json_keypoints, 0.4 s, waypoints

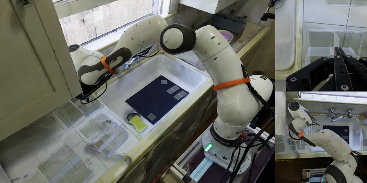R 641 338 93, -2 2 -100, -14 99 2, 1. Camera -49 565 868, 51 -46 -73, -67 -74 0
{"arm": {"points": [643.5, 335.3, 212.6, 642.6, 327.0, 92.5, 639.7, 348.1, 92.9]}}

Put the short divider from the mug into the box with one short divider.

{"arm": {"points": [643.2, 335.4, 208.7, 642.5, 327.5, 88.5, 639.8, 347.6, 88.9]}}
